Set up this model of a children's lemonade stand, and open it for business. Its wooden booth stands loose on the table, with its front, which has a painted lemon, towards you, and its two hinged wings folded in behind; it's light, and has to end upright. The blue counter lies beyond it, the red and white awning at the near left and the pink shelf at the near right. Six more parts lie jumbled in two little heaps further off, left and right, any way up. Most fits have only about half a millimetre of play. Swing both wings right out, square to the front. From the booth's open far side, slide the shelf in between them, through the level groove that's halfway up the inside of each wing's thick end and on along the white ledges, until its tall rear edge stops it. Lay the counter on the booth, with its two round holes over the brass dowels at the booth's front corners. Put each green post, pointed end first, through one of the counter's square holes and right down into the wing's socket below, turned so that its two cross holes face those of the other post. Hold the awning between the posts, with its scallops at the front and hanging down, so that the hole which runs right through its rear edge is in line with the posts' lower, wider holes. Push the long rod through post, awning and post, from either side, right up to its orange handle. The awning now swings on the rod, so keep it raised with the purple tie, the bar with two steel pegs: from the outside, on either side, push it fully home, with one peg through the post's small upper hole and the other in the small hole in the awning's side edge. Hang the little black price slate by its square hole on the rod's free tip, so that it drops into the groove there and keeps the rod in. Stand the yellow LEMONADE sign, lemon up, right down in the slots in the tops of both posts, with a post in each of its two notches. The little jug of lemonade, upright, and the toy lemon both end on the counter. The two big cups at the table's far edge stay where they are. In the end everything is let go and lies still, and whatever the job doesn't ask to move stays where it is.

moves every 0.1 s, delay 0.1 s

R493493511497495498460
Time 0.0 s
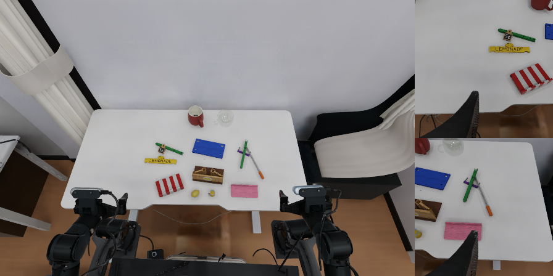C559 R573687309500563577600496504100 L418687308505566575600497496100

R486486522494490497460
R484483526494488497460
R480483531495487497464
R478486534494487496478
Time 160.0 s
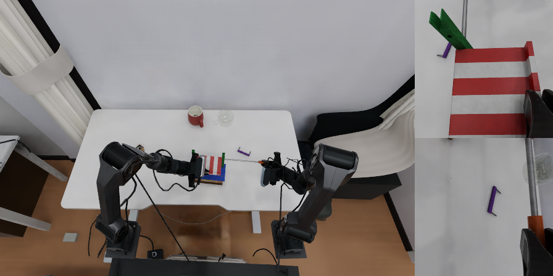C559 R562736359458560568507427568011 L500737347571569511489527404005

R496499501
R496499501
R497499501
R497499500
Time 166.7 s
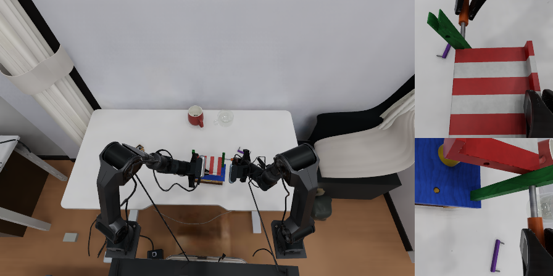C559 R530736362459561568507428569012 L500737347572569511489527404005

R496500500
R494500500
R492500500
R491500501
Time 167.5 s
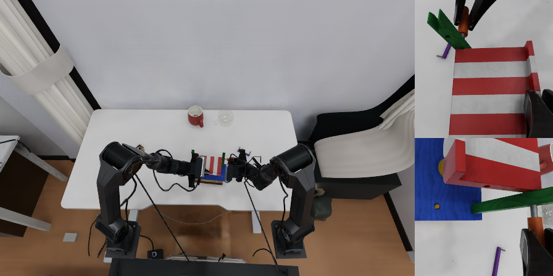C559 R525736363459561568508428569012 L500737347571569511489527404005

R494500501
R493500501
R494500501
R497500501
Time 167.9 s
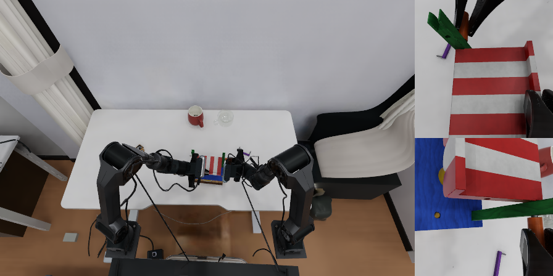C559 R523736363459561568508428569012 L500737347571569511489527404005

hold
hold
hold
hold
hold
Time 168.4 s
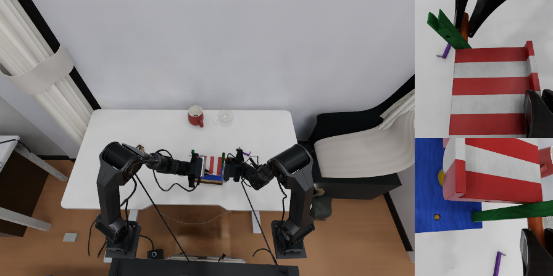C559 R523736363459561568508428569012 L500737347571569511489527404005

hold
hold
hold
R499500500500500500517
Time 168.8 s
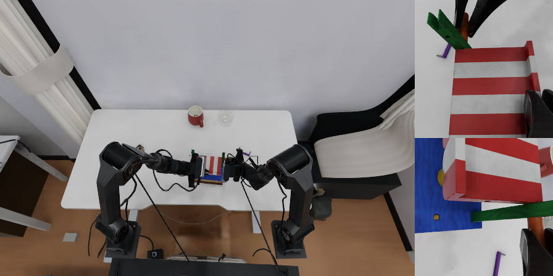C559 R523736363459561568508428569012 L499737347571569511489527404005

R499500500500500500517
R512490499500500500509
R525480498499501500500
R530478497495507502500
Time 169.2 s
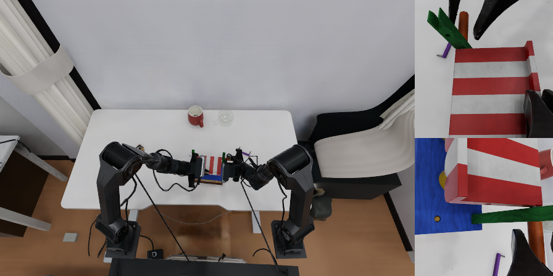C559 R525734363459561568506428569028 L499737347571569511489527404005

R530483496491512505500
R522492497488517508500
R517498499487519509500
R513503500487520510500
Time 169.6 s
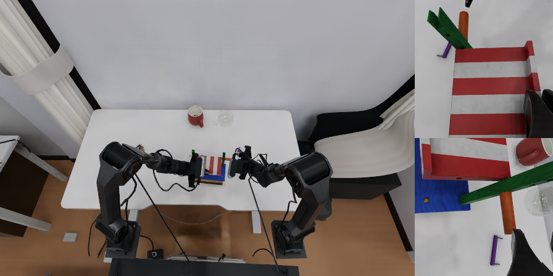C559 R531730362464566566520436574028 L499737347571569511489527404005

R511503502488521511500
R509503503488522511495
R509503503488522511495
R508503502488522512500
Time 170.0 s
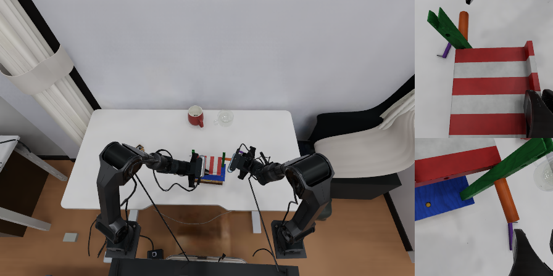C559 R535733362472572564543450575024 L499737347571569511489527404005

R508503502489522512500
R509503502489522512500
R509504503489522511500
R509505502489522511500
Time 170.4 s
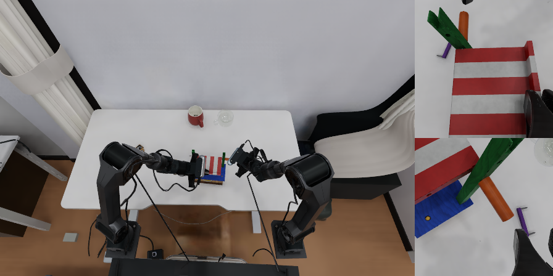C559 R536734363477576561564464568023 L500737347571569511489527404005

R508505502489523511500
R508506501489523511500
R508506501489523512500
R508506501489522512500
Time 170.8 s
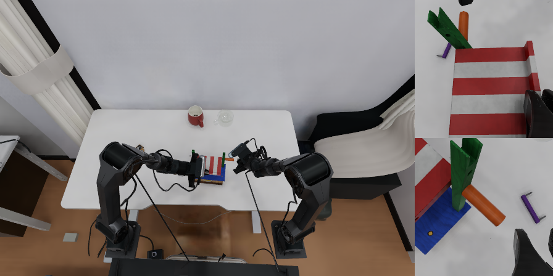C559 R538736363482581556584482552023 L500737347571569511489527404005

R509505501489521511500
R509505501490521511500
R509506501490522510500
R509506501490522511500
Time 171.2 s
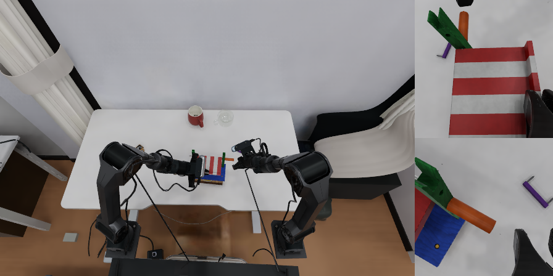C559 R539737364484584552593495536023 L500737347571569511489527404005

R509505501490522511500
R508505501490522511500
R508505501490522511500
R508505501490522511500
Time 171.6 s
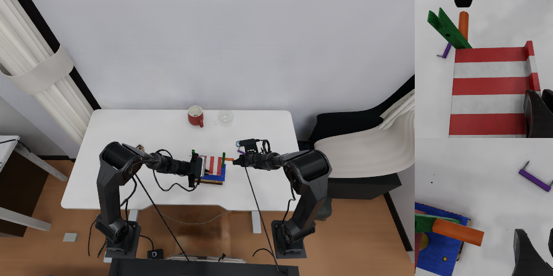C559 R541739364486588546599510512023 L500737347571569511489527404005

R508505500490522511500
R507505500490522511500
R507505501490523511500
R507505501490523512500
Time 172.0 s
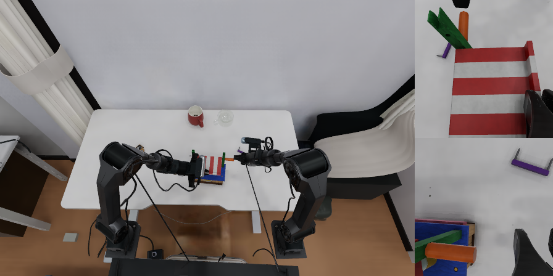C559 R542741364485590541597520491023 L500737347571569511489527404005

R507504501490524512500
R507504500490524512500
R507504500489524512500
R507504500489524512500
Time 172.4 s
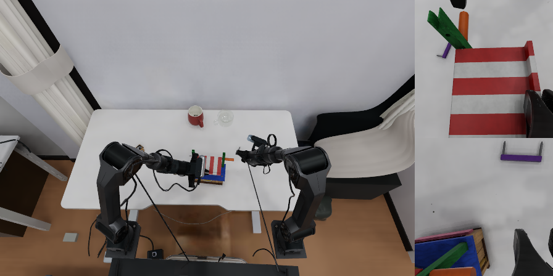C559 R544742365483592534587530462023 L500737347571569511489527404005

R506504500489524512500
R505503500493516509500
R503502499496509505500
R503500499498504502500
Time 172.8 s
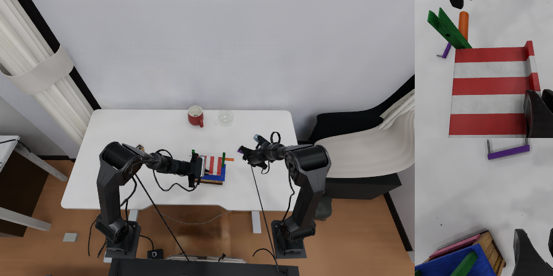C559 R545743365480593531577534446023 L500737347571569511489527404005

R502500499
R503500499
R503500500
R502500500
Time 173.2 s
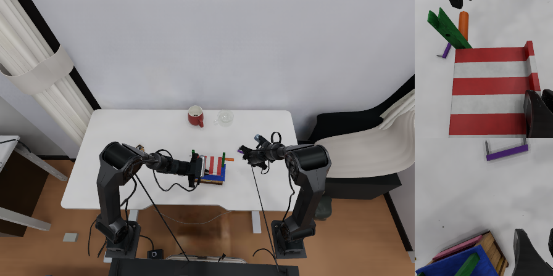C559 R545743365480593531576534445023 L500737347571569511489527404005

hold
hold
hold
R501500500499504502500
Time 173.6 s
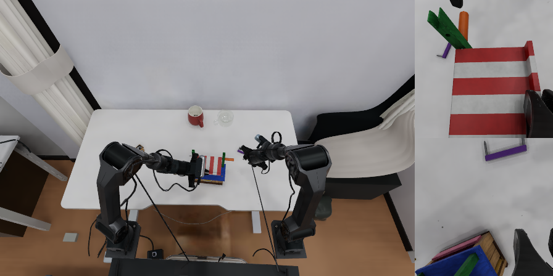C559 R545743365480593531576534444023 L500737347571569511489527404005

R502501500497507504500
R502502500496510506500
R501502501495511506500
R501503501494515508500
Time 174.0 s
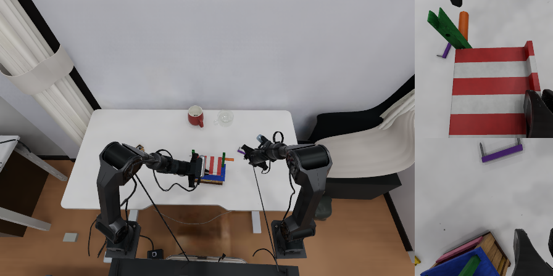C559 R546744366478593529568536436023 L500737347571569511489527404005

R502504501492518510500
R503504500491520511500
R502504501490521512500
R502504501490521512500
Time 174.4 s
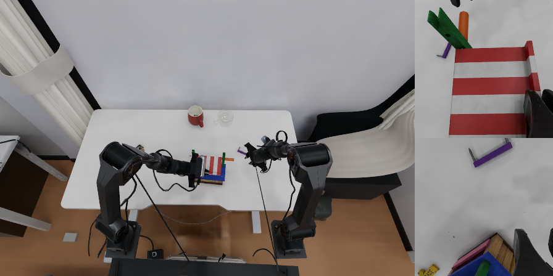C559 R548745366474593525549535420023 L500737347571569511489527404005

R502504501490521512500
R502504501490521512500
R502504501490521512500
R502504501490521512500
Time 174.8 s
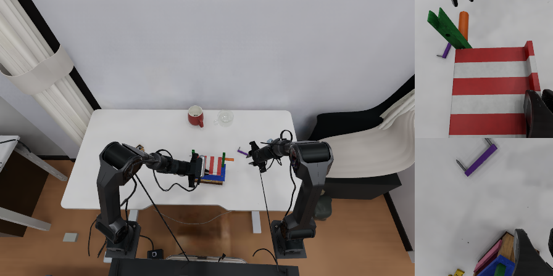C559 R549746367467592522525531408023 L500737347571569511489527404005

R501504501490521512500
R501503501490521512500
R501503501490521513500
R501503501490521513500
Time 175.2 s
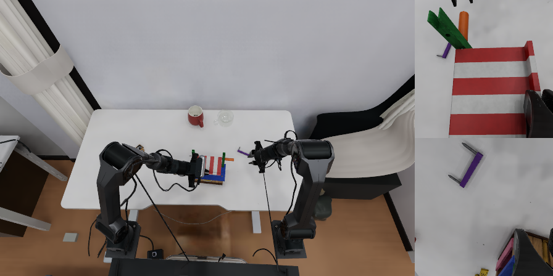C559 R551748367461590520500522403023 L500737347571569511489527404005

R501503502490521513500
R501503502490521513500
R501503502490521513500
R501503502490520513500
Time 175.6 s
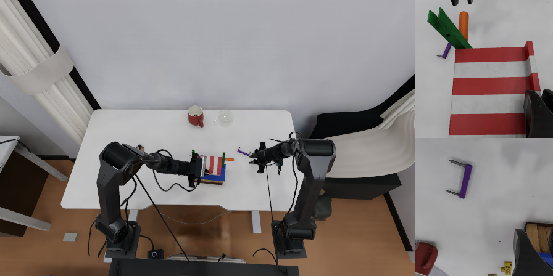C559 R552749367455587521479512403023 L500737347571569511489527404005

R501503502490520513500
R501503502490520513500
R501503502489520514500
R501502502489520514500
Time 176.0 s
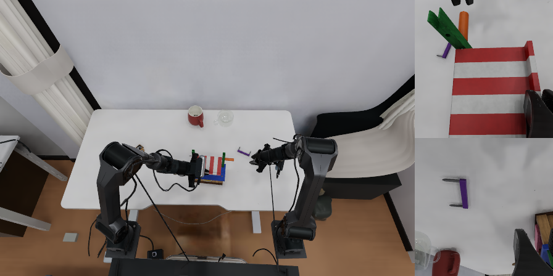C559 R553750368447582522455495411023 L500737347571569511489527404005

R501502502489520514500
R501503503490520514500
R501503504490520514500
R501504506490520515500
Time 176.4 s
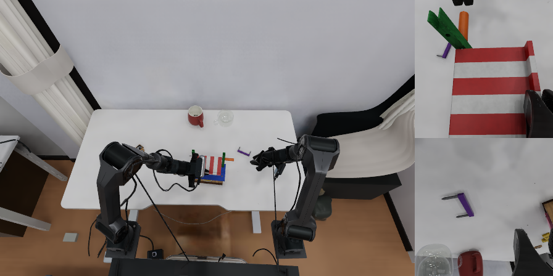C559 R555752369441577525439479423023 L500737347571569511489527404005

R501506509489520515500
R499512520493511510500
R496517529498503506500
R495514524500499503500
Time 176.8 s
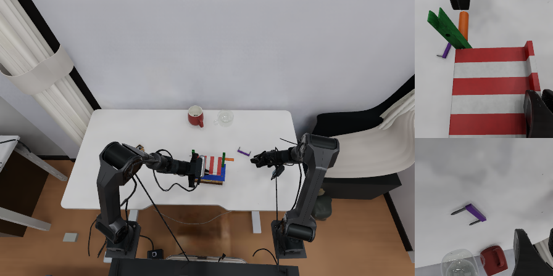C559 R556757376437573529433469433023 L500737347571569511489527404005

R494512519504492498500
R493512517506486493500
R494508512505488494500
R495509511506488493500
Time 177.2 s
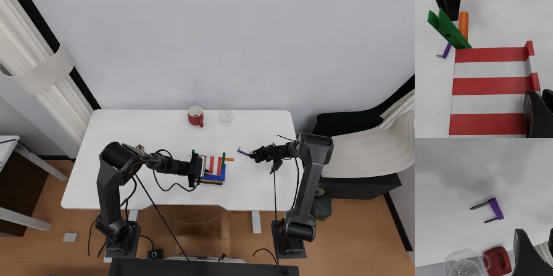C559 R555760382438574525440476424023 L500737347571569511489527404005

R496510510506488493500
R497510511506488492500
R498507507504491494500
R497506506504492495500
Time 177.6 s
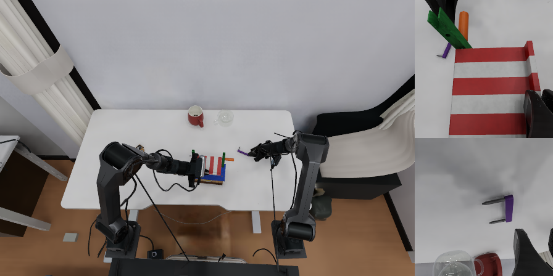C559 R555762385440576523446483417023 L500737347571569511489527404005

R497506506504493496500
R497506507504493496500
R497506507504493495500
R497506507504493495500
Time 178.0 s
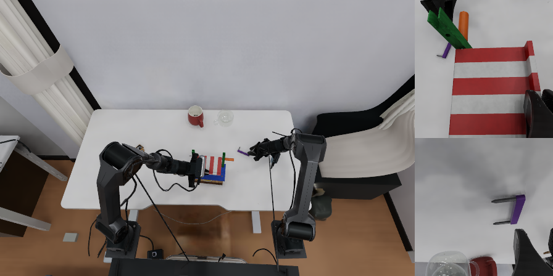C559 R554763387441578522452488413023 L500737347571569511489527404005

R497506506504493495500
R498504504503495497500
R498503501501497498500
R498502500
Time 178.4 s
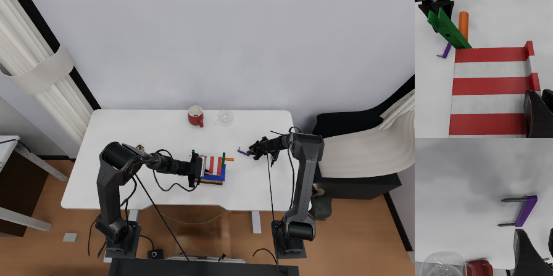C559 R554765389442579521456492411023 L500737347571569511489527404005

R498501500
R498501500
R498501499
R498501499
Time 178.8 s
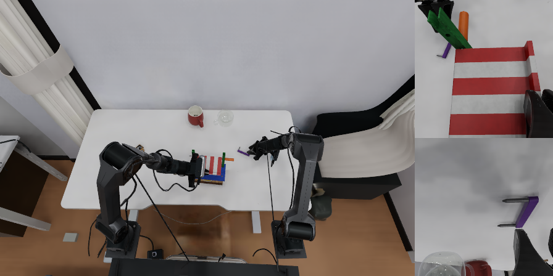C559 R554765389443579521457492410023 L500737347571569511489527404005

hold
hold
hold
hold
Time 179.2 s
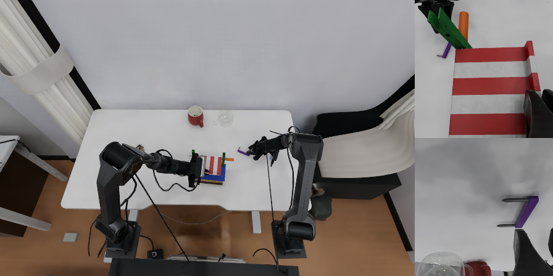C559 R554765389443580521457493410023 L500737347571569511489527404005

R490511503
R480522506500501501500
R482518506
R488512507
R493506508
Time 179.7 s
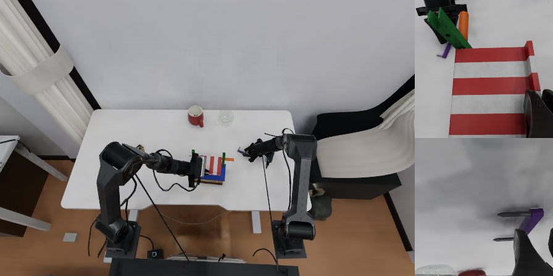C559 R547771389443580519457491410023 L500737347571569511489527404005

R497504508
R497503506
R498502505
R499502503
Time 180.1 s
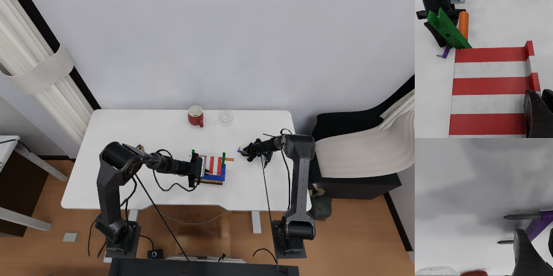C559 R547772391443579521456492410023 L500737347571569511489527404005

R499502502
R500502502
R500502502501500500477
R500502502501500500477
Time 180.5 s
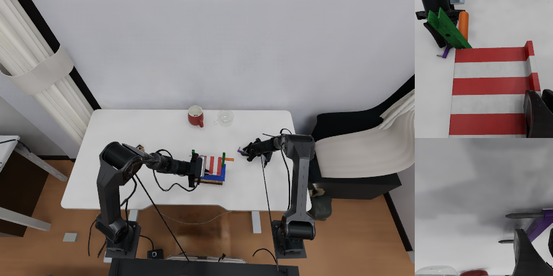C559 R547772391443579521456492410008 L500737347571569511489527404005

R500501500500500500491
R500501500500500500493
R500501500500500500493
R500501500500500500493
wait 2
R500490498
R500479497499500501493
R500466492501494498493
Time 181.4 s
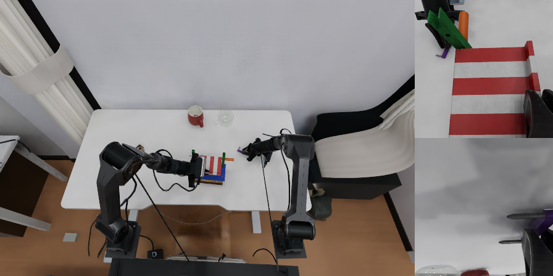C559 R547770391443579521457492410008 L500737347571569511489527404005

R500454489503489496493
R500455485505483494493
R499463481505479494493
R499470478504478493493
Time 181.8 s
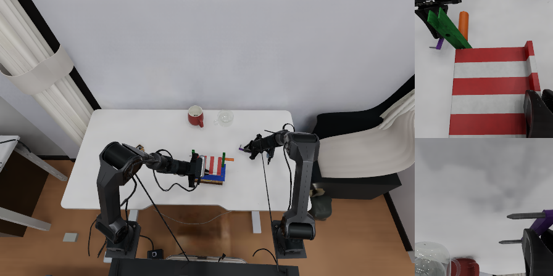C559 R548760388446582517469500405008 L500737347571569511489527404005

R500473476504477493493
R500473476505477492493
R501473477505477492493
R501473478506477492493
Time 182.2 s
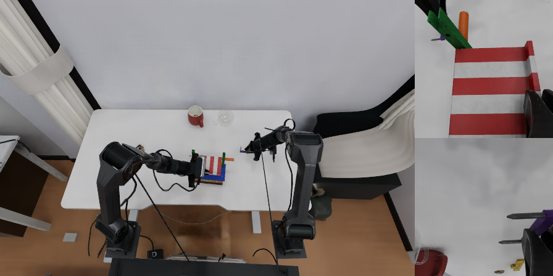C559 R548752381451587508496507400008 L500737347571569511489527404005

R502474478505477492493
R502474477505477492493
R502474477505477492493
R503474477505477492493
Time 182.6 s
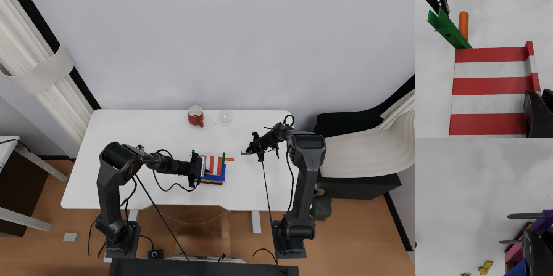C559 R548746376457590503518512402008 L500737347571569511489527404005

R503475477505477491493
R504475477505477491493
R504475476505477491493
R504476477505477491493
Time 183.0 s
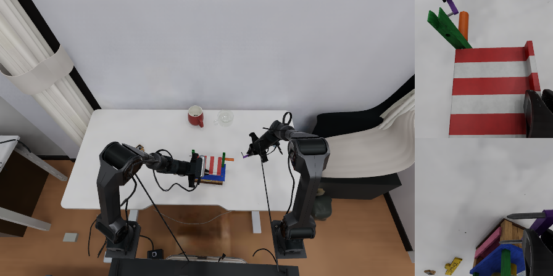C559 R549739369467594499545515412008 L500737347571569511489527404005

R504476477505477491493
R502478478506477491493
R501480479506478491493
R499483482506478491493
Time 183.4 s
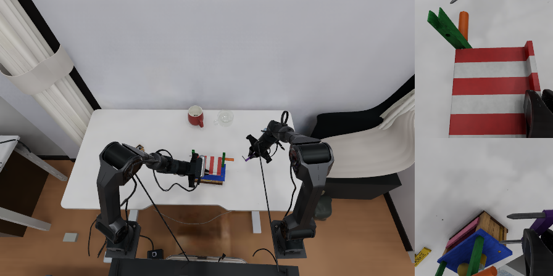C559 R548733363476597499567515427008 L500737347571569511489527404005

R497486485506478490493
R494489486507478490493
R492491487507478490493
R488495489507479491493
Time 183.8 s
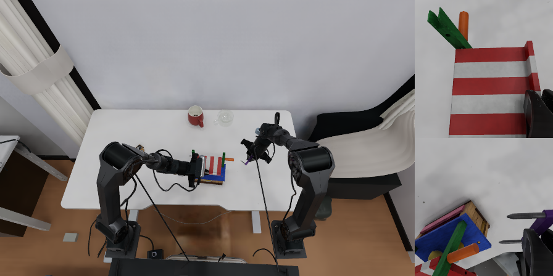C559 R545731358487599499584511447008 L500737347571569511489527404005

R486497492507479491493
R483500494508479491493
R482502494508479491493
R481502496508480491493
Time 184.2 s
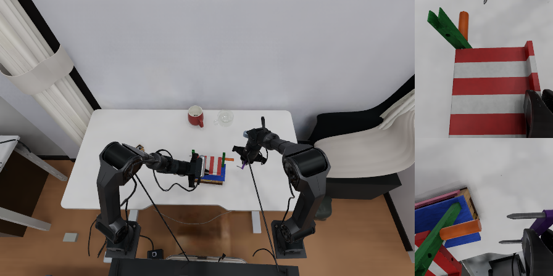C559 R539733355495600502594506468008 L500737347571569511489527404005

R482502497507482492493
R487502499506487494493
R489500501504492496493
R490499502503496498493
